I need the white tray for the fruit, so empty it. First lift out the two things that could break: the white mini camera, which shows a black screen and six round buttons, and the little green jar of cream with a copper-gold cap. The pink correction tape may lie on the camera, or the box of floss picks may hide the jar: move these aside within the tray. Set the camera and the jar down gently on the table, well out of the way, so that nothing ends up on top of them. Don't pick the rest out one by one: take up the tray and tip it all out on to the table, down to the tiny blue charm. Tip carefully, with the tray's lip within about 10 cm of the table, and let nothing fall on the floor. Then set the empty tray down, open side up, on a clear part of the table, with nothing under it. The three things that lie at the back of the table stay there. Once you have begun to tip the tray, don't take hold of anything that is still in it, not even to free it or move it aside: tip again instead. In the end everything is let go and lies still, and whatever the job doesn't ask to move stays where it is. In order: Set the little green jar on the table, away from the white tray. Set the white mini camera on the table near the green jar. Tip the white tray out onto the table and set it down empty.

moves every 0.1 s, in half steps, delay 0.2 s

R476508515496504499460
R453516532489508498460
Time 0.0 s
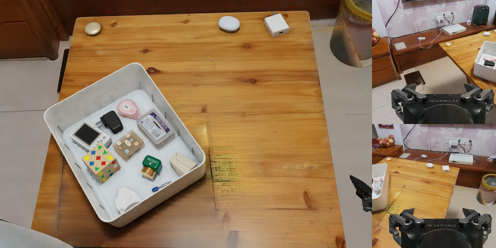C560 R573663321476558578596501529102e538632191 L342660338535558574590502456102e359634205

R431516542490506500468
R452508528496502499487
R454508525494504499500e502500502
R449516532489510498500e542466488
R428516539489506498500
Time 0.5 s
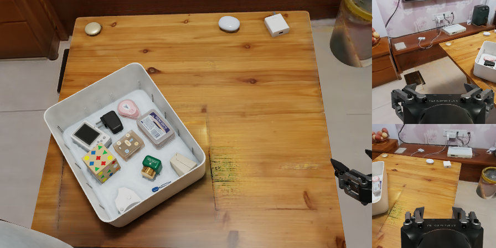C560 R564667328482564575597502523061e538633192 L342660338535558574590502456102e359634205

R450518518489500498500
R447526512487500498500e608406510
R444524527487506498500
R428528528485504497500
R451516520491500498500e576452554
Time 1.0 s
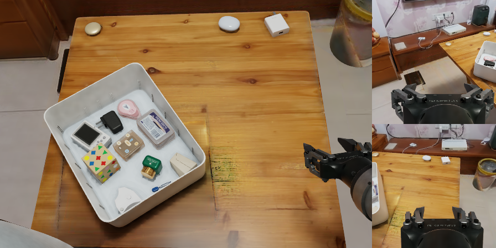C560 R553670336489569571599502514061e558616192 L342660338535558574590502456102e359634205

R449512520492500500500e565468563
R448520526487506498500
R431518534487506498500
R454508525493502497500e544490579
R449508520494502499500e531504575
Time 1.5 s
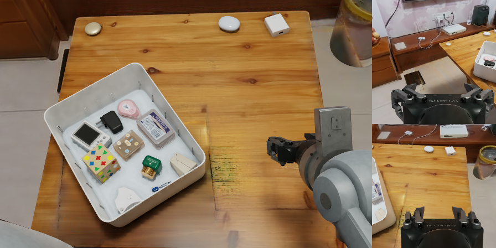C560 R540675343494577564600502507061e576608209 L342660338535558574590502456102e359634205

R443516521489508498500
R426516527490508500500
R447504523494504501500e506528574
R448506516494506501500e493538567
R446512515489512498500
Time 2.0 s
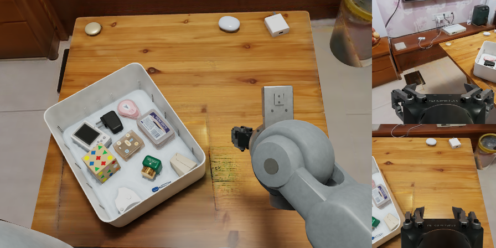C560 R526679348499582557600502500061e580617230 L342660338535558574590502456102e359634205

R419516514488512502500
R446506515494506503500e475540560
R446506506494508503500e477528558
R445510501490512500500
R418514498489512504500
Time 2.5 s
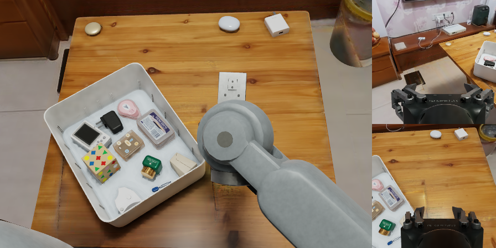C560 R514682350504586550600501490061e573630247 L342660338535558574590502456102e359634205

R447508502492508502500
R446508494493508503500e548420629
R449506492492514500500
R443506491491514496500
R469502500495506495500e497410623
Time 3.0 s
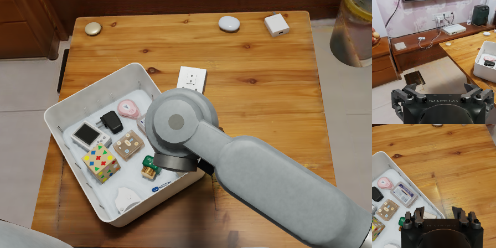C560 R497685348505591541597504478061e569630269 L342660338535558574590502456102e359634205

R467500498495504497500
R448508482492514500500
R436506484492512500500e441434613
R460502496496506499500
R469502496498506498500
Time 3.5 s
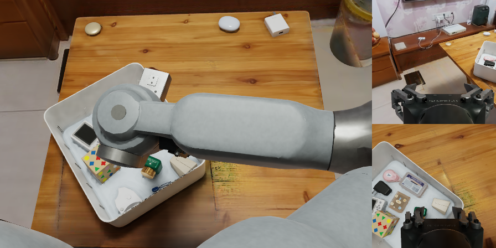C560 R484687344510594532594502467061e567609301 L342660338535558574590502456102e359634205

R469506488494510501500e462476544
R468502492496506501500
R477502498498506498500
R480504492496504501500e473478530
R485502497498504500500e479470527
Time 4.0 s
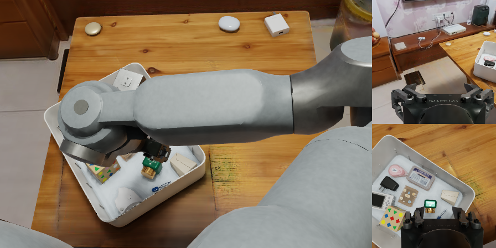C560 R475688341511595528592501460061e557602314 L342660338535558574590502456102e359634205

R490500502
R489502498498502500500
R491504496e482470522
R489502498498504500500e477460527
R493498503
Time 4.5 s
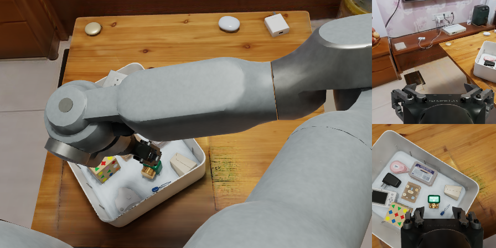C560 R471689340511596525590500457061e552598319 L342660338535558574590502456102e359634205

R496500501
Re492484510
Re493482507
hold
hold
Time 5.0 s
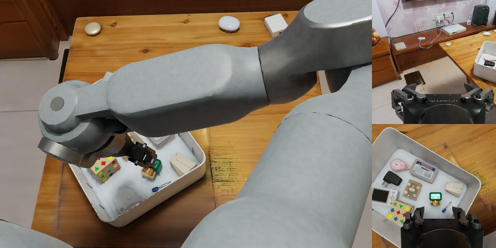C560 R470689339511596524590500456061e549593322 L342660338535558574590502456102e359634205

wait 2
R502530510
R503558518
R508552511
R509552513
R504562520
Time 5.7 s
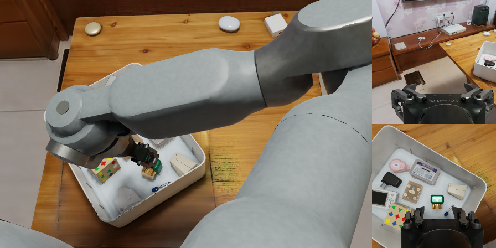C560 R470695342511596525590500456061e548595322 L342660338535558574590502456102e359634205

R508554511
R508552511
R505560517e487524498
R511560512
R510548508
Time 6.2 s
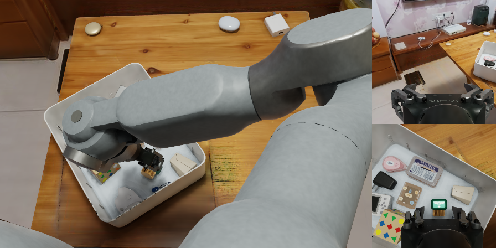C560 R471708346511596525590501456061e546601321 L342660338535558574590502456102e359634205

R505526505498502498492
R502510502498500498492
R500502500500500500484
R500500500500500500484
R500500498500500500484
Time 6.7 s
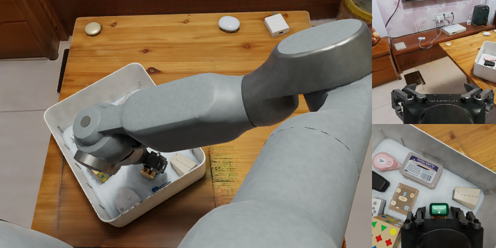C560 R472716348512596524590499456053e545604321 L342660338535558574590502456102e359634205

R500500498500500500484
R500500498500500500484
R500500498500500500492
R500500498500500500492
R500476498500500500492
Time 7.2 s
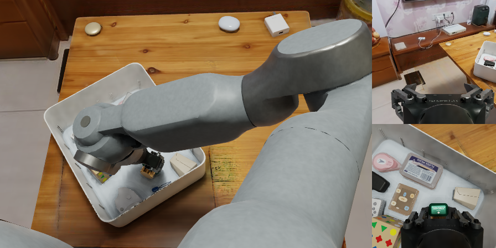C560 R472716348512596524590500456040e545603321 L342660338535558574590502456102e359634205

R500452500
R497418507
R497400505
R495392505
R495394505
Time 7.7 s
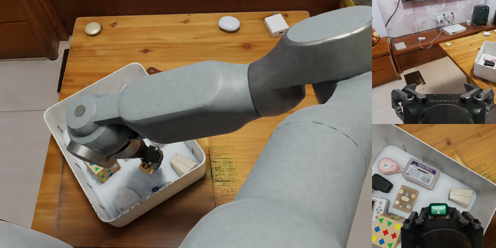C560 R473705347513596523590499456040e547599322 L342660338535558574590502456102e359634205

R497436507
R497478505
hold
hold
hold
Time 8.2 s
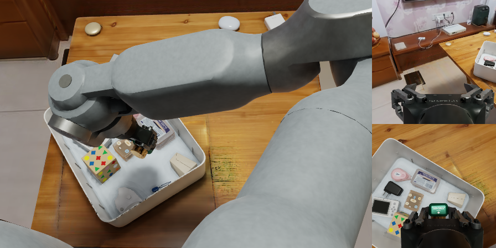C560 R472689348512596524590500456040e550590322 L342660338535558574590502456102e359634205

R524500518500496500490
R548500537500494500490
R563498549500496500490
R541498535
R541498535502498500490
R546500540500492500490
R563498551502494500490
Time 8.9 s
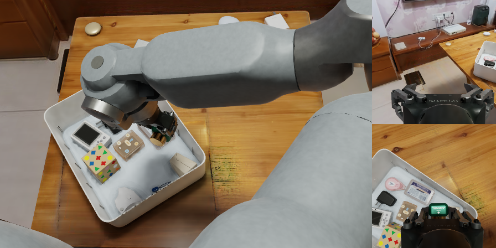C560 R482689355511596524592500460040e558587318 L342660338535558574590502456102e359634205

R542498537
R543498534502498498490
R549498541500494500490
R564496555502494500490e533502469
R544498536e520508478
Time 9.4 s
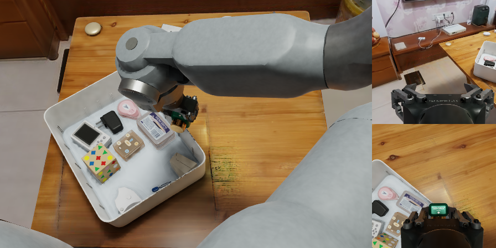C560 R492689363509597525594500466040e565584313 L342660338535558574590502456102e359634205

R539500531500498500490
R546500540500494500490
R564496555502496500490
R544498536e515508483
R543498534502498500490e513512483
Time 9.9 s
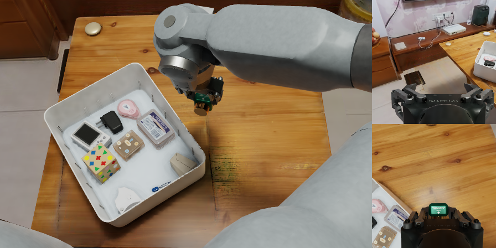C560 R504689373507597525596500472040e570583308 L342660338535558574590502456102e359634205

R546500540500494500490
R563498551500496500490
R542496537
R546496536502498500490
R549498543502492500490
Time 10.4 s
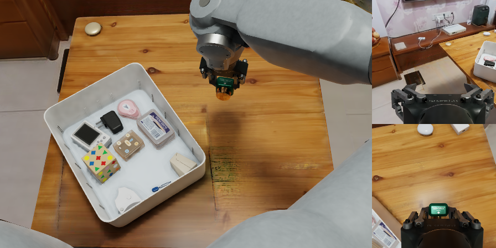C560 R516689382506597525597500476040e573583304 L342660338535558574590502456102e359634205

R567496552502496498490
R545498534
R543496534502498500490
R549498541500492500490
R567496550500494498490
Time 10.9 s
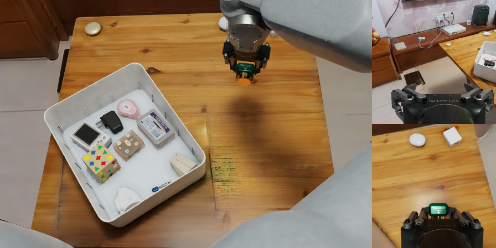C560 R527689391505596526598500481040e574582303 L342660338535558574590502456102e359634205

R546496536
R543500534502498500490e491476514
R547502542502494500490e485474519
R571500549502494498490
R545498534
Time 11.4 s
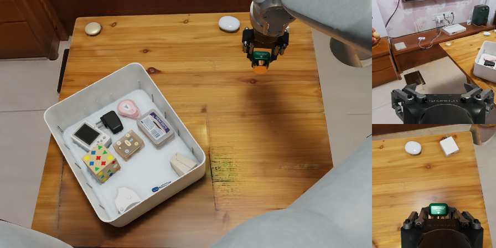C560 R537690400503596526599501487040e573580305 L342660338535558574590502456102e359634205

R547512532500498498490e475474529
R544526538500494498490e459474543
R561526543501496494490
R547540530
R528560517
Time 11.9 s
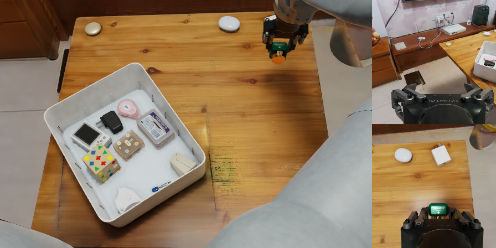C560 R548694409501596526600501492040e566575312 L342660338535558574590502456102e359634205

R515564503498498500490e466526525
R511552502e470516522
R513540506
R504536501
R502530500
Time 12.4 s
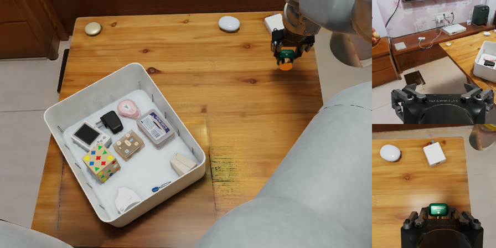C560 R553706413501596526600501494040e559580318 L342660338535558574590502456102e359634205

R502524502
R503518504e480502514
R502514502e480496514
R507510503
R505508505
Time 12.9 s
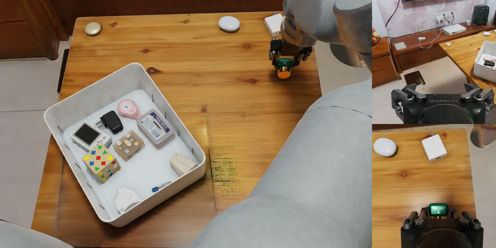C560 R553713412501597526600501493040e556585320 L342660338535558574590502456102e359634205

R501510504
R500512502
R500508502e485496509
R502504502502500498517e487492509
R502502500500500498517
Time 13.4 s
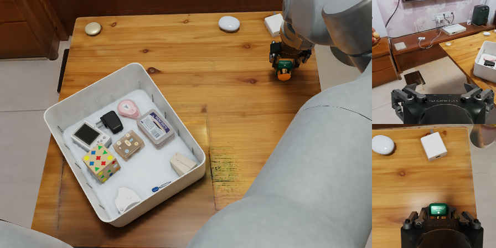C560 R553716413501596526600501493040e553586321 L342660338535558574590502456102e359634205

R500500498500500500513
hold
hold
hold
hold
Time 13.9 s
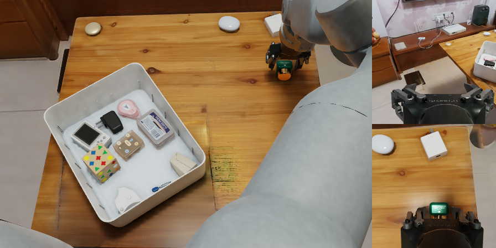C560 R553716412502596527600500493055e553584322 L342660338535558574590502456102e359634205

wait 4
R498458488500500500512
R497414476500498500512
R485390476500492502508
R476394470500486502500
R454410462500480502500
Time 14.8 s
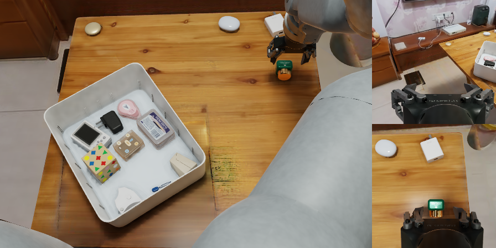C560 R554705410503596527600499494065e558575319 L342660338535558574590502456102e359634205

R439422457500476502500
R425454460498478502500
R426480464498482502500e489458498
R430492465500482502500e481462506
R430496467500482500500
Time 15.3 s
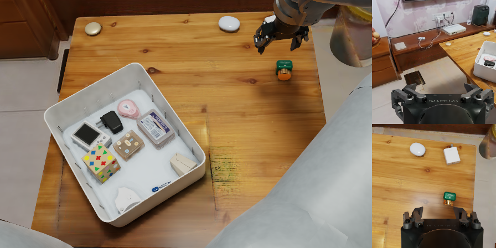C560 R542686401497596528599500511066e565557312 L342660338535558574590502456102e359634205

R429502469498482500500
R427506469498484500500
R425504472500484500500
R423502472500482502500
R425502472500482502500e471482516
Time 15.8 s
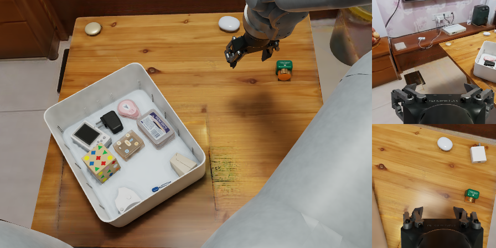C560 R525687394493596527597500525066e561552314 L342660338535558574590502456102e359634205

R427502471500484502500e467482519
R427504469500484500500
R429506469500484500500
R425504470498484500500
R425504470498484500500
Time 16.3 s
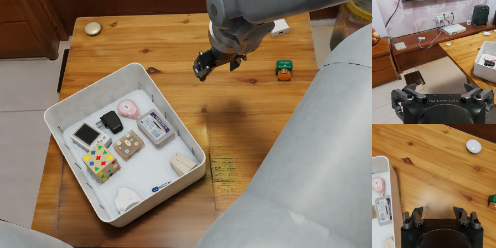C560 R507687387489596527592500539066e555549317 L342660338535558574590502456102e359634205

R424506468500482502500
R426506468500482502500
R428506467498484500500
R427504469500484500500
R424506468500484502500
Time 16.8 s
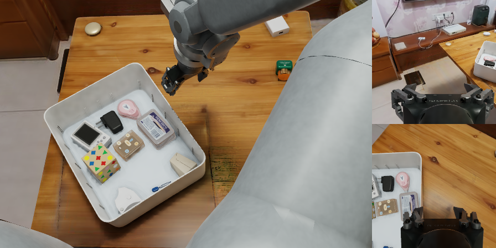C560 R490688380485596525585500552066e548549321 L342660338535558574590502456102e359634205

R424506466498484502500
R427506469498484500500
R427504469500482500500
R426506468500482500500
R426506468500484502500e480526514
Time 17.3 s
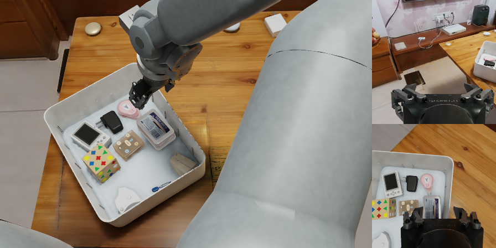C560 R472689373482596523578500563066e540550326 L342660338535558574590502456102e359634205

R427506469500484502500e484530513
R426506466498484502500
R431504469498484500500
R455502480500490500500
R465502487500492500500e495524507
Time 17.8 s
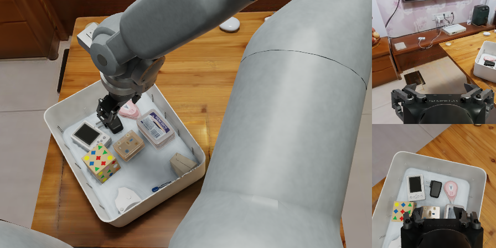C560 R455690366478595521568500574066e534554329 L342660338535558574590502456102e359634205

R465504487500492500500e497526507
R460504485498494502500
R469502490500494502500
R476500490
R480502492498496500500
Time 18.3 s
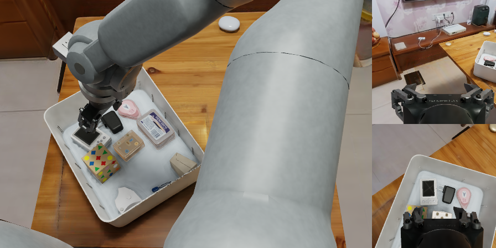C560 R446690363477595519562499578066e530557331 L342660338535558574590502456102e359634205

R482502489
R484500493e502516502
R484500493500498500500e504518501
R484502493500496502500
R487502494
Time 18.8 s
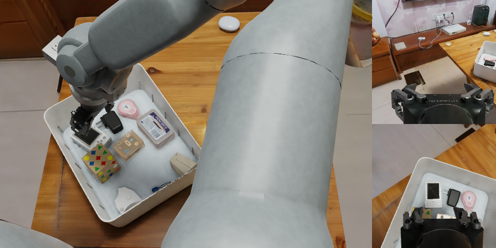C560 R442691361477595519560499580066e528559332 L342660338535558574590502456102e359634205

R491502494
R493500495
R495500497
R495500497
R495502497
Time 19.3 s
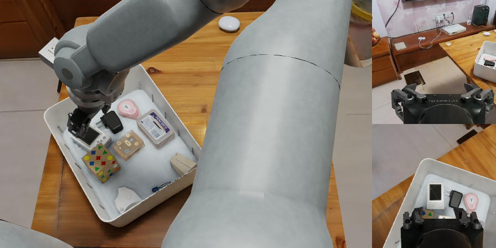C560 R441691360476595519559499581066e528560332 L342660338535558574590502456102e359634205

hold
hold
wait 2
R493528505
R484556511
R487554507
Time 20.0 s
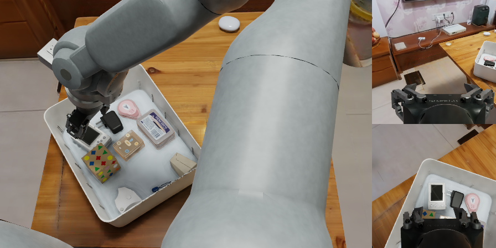C560 R440692360475595519559499581066e527562332 L342660338535558574590502456102e359634205

R490554510e491560506
R487562515e491574504
R487554507
R489542506
R490538510
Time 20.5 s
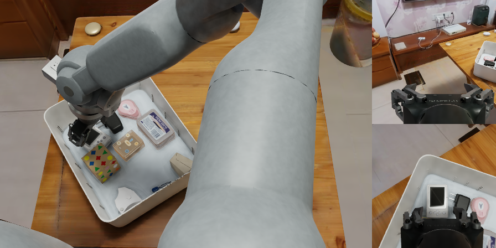C560 R436706363476595518559499581066e523575334 L342660338535558574590502456102e359634205

R493542507e491548498
R493542507e495550495
R495524505498502500460
R498506502500502500460
R498498502500500500460
